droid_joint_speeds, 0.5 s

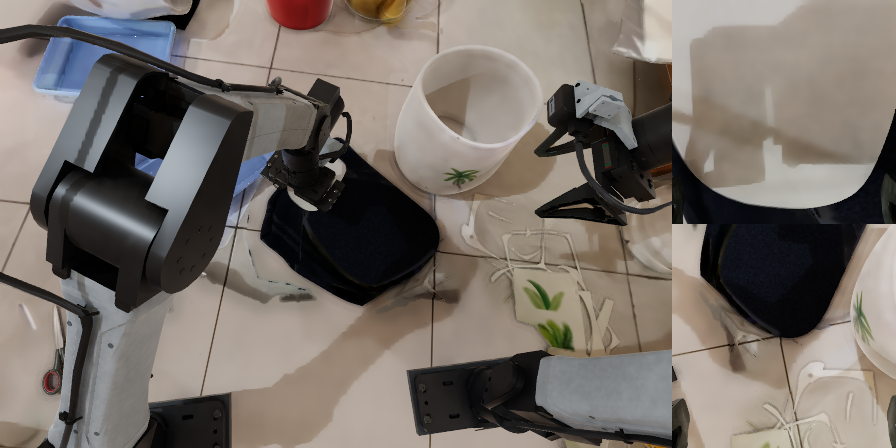R joints -33 101 82 -85 -25 -101, 263 -312 265, 4 46 -89, 91 -38 -15, 97. L joints -32 141 94 -43 0 6, 371 3 30, 0 1 -100, -60 -80 0, 97. Camera 115 -1 621, 30 -9 -95, -11 -99 6

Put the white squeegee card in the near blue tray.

[0.00, 0.00, 0.00, 0.00, 0.00, 0.00, 0.00, 0.00, 0.06, 0.00, 0.06, 0.01, 0.00, 0.42]
